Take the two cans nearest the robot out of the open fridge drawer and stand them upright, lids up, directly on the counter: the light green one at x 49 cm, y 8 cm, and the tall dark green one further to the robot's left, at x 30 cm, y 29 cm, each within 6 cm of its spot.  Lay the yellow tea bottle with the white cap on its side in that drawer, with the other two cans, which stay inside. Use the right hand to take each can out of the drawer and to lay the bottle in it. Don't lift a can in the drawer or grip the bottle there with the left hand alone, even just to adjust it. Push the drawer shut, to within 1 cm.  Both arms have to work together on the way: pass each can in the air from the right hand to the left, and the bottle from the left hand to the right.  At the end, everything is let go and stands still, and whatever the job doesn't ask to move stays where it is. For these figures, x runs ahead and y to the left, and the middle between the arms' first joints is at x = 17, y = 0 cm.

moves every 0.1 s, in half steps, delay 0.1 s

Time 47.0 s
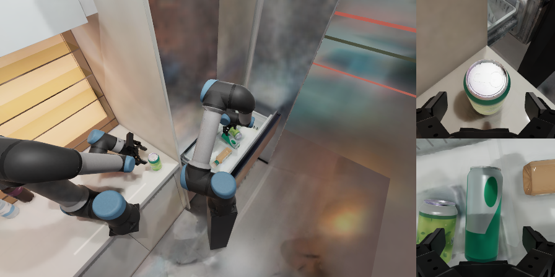C552 R540805505509599493427502432085 L411743409563577513521500402085

R501530499
R500530497500504500500
R500532497
R499532499500504500500
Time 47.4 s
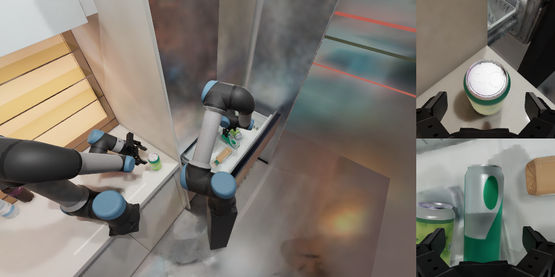C552 R540810505510599493425503433085 L411743409563577513521500402085

R499532499500504500500
R499530499
R500530497500504500500
R499530499
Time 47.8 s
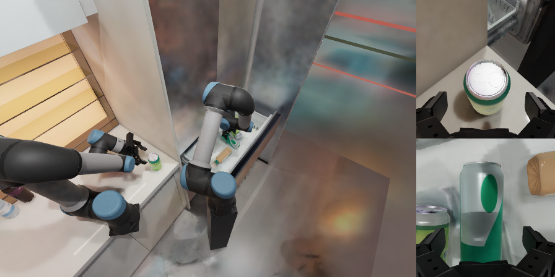C552 R540816504510599492424502435085 L411743409563577513521500402085

R499530499500506500500
R500530500
R500530500
R500530500
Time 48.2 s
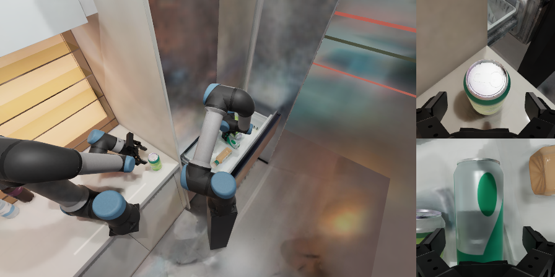C552 R540822504509599492423502437085 L411743409563577513521500402085

R500530500
R500528500
R500526500
R500526500
